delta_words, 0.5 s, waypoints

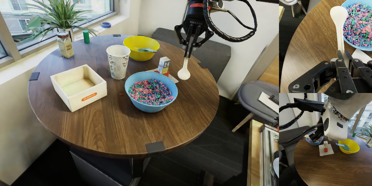R 188 242 479, -14 81 -57, -96 2 27, 9. Camera 392, 6 67 74, 100 -10 0

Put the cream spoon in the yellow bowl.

R left 44 up 48 away 167 tipaway 11 cw 31 tipright 12 close 9
